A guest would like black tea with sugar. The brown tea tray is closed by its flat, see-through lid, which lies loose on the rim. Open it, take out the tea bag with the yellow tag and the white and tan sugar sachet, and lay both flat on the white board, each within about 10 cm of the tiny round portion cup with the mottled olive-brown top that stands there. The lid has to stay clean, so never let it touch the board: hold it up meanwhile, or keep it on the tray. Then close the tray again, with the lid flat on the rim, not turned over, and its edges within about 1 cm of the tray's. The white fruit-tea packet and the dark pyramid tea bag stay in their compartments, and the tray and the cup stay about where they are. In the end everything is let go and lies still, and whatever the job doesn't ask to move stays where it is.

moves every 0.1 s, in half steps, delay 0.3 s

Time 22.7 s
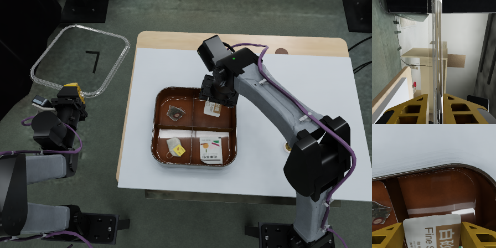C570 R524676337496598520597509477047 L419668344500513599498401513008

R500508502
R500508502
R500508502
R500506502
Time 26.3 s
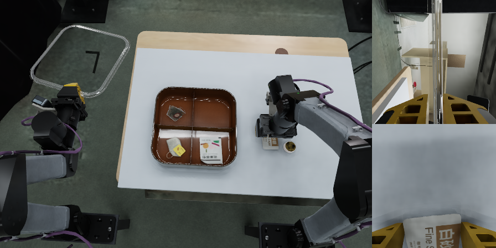C570 R571699317505600505600495496047 L419668344500514599498401514008

hold
R498500500500500500518
R498500500500498500518
R498488500504500502513
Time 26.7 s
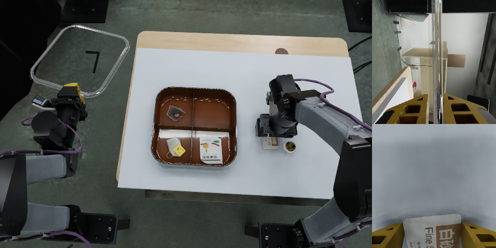C570 R571699317504600505600496496047 L419668344500514599498401514008

R498476498508500501500
R482444496514498503484
R467412493520496504484
R429390488519492506492
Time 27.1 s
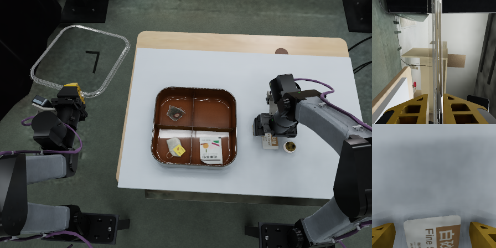C570 R571699317504600505600496496064 L419668344500514599498401514008

R394388479510488505500
R367400469501486506500
R366412463494490504500
R368430455490494503500
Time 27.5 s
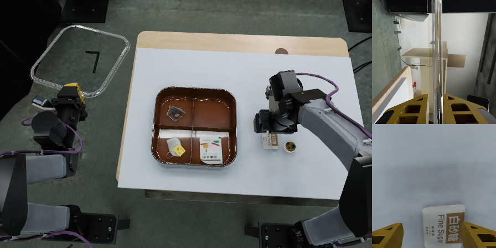C570 R565689319501599515600499500049 L419668344500514599498401514008

R370450455486496501500
R367478451482496500500
R367494451482496498500
R368496453482496498500
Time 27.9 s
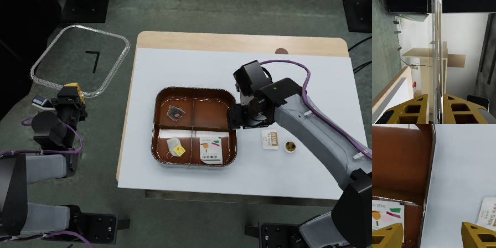C570 R540675319495598518599503512049 L419668344500514599498401514008

R368494457484496499500
R374494459488494501500
R382494458492492501500
R410518462492492495500
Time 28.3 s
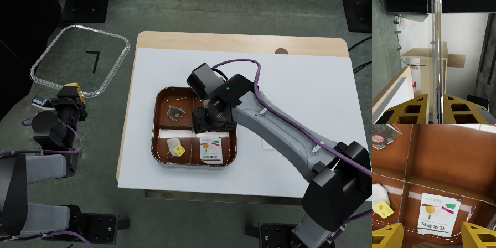C570 R516675315493599512598505520049 L419668344500514599498401514008

R433540468489492491500
R472562472485498483500
R496572476482502479500
R506560477484504481500
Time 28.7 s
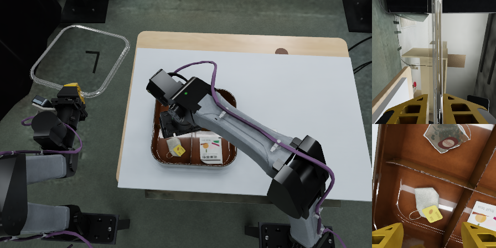C570 R495676313489599510596508528049 L419668344500514599498401514008

R508546479489504485500
R504530482491502487500
R502522482493502489500
R503512484495502490500
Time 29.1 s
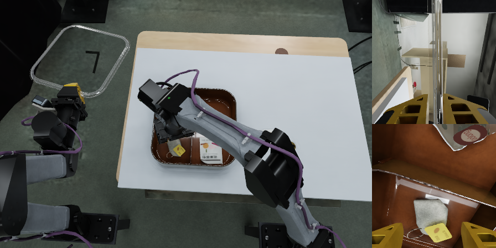C570 R493690312497600502596502528049 L419668344500514599498401514008

R506504479495502492500
R504496482496502494500
R504496482496502494500
R504494482496502494500
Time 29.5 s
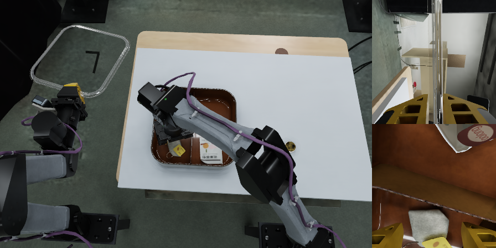C570 R492693312499600501596501528049 L419668344500514599498401514008

R504494482497502494500
R504494482497502494500
R503496486
R503496492
R504496500
R502496502
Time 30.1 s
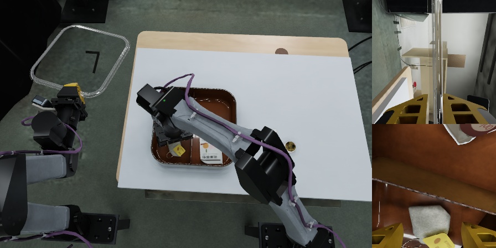C570 R492693310501600499596500528049 L419668344500514599498401514008

R500496504
R500496504
R500496504
hold
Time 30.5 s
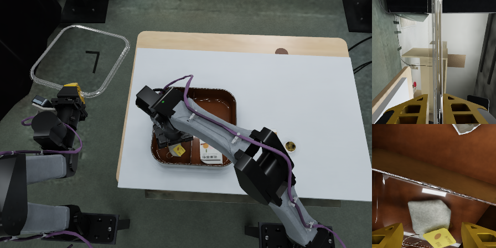C570 R493693309502600498596499527049 L419668344500513599498401513008

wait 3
R500504498
R498510496498500498500
R497518494
R499526494496500496500
R499534494496500494500
R499542494495500492500
R500544496493500493500
R498540496496500494500
R500532496496500494500
R499526494
R500522496498500496484
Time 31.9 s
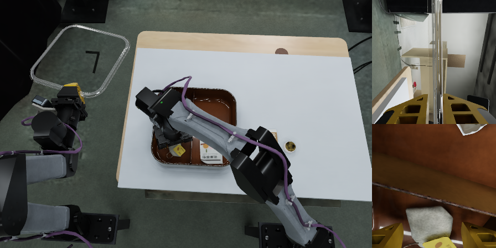C570 R493696309503600497596497527049 L419668344500513599498401513008

R501522494498500496484
R501520494498500496491
R501520494498500496492
R501520494498500496493
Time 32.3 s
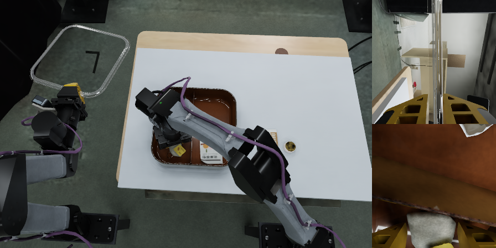C570 R493697309504600496596497527042 L419668344500513599498401513008

R502518496498500496493
R502510496498498498490
R502500496500498500490
R500478496502498504490
R500458496507498507504
R500426496511500513500
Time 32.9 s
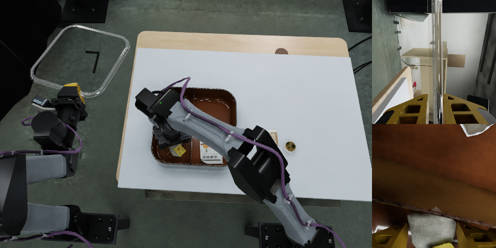C570 R493697309504600496596497527040 L419668344500513599498401513008

R500396496516498519500
R498370500520500524500
R493354507522500528500
R495372508520500526500
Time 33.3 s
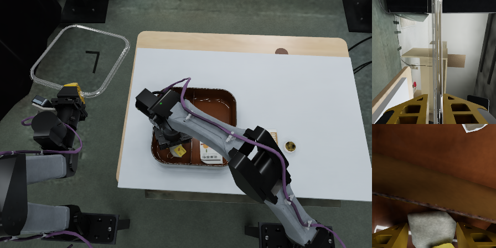C570 R493696308504600496596497527038 L419668344500513599498401513008

R498400504516500521500
R500500500500500500500
R500500500500500500500
hold
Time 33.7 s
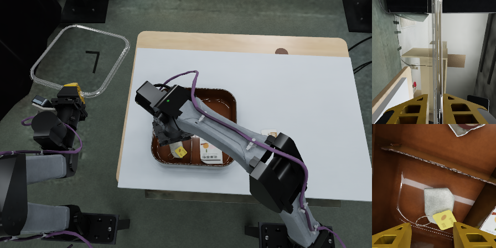C570 R492683308495600504596504527034 L419668344500513599498401513008

R500488500
R498480502
R498480502
R506488497502506504515
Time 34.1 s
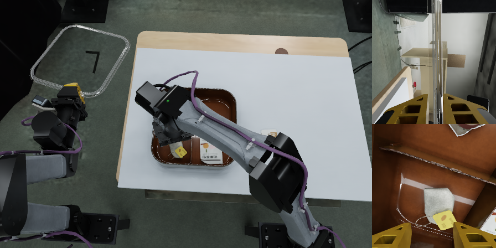C570 R492684308496600503596503527034 L419668344500513599498401513008

R512498495500512502515
R512516495498512498508
R506522499498508498500
R499520506500504500500
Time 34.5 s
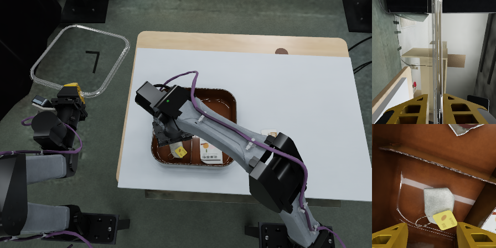C570 R493684308497600502597502526044 L419668344500513599498401513008

R499526506498502498500
R498522504
R499510506
R497498506
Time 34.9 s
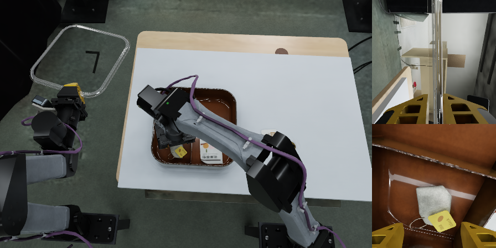C570 R494688307500600500597500522048 L419668344500513599498401513008

R495494508503502506500
R497492508504502506500
R497494508504502506500
R497494506
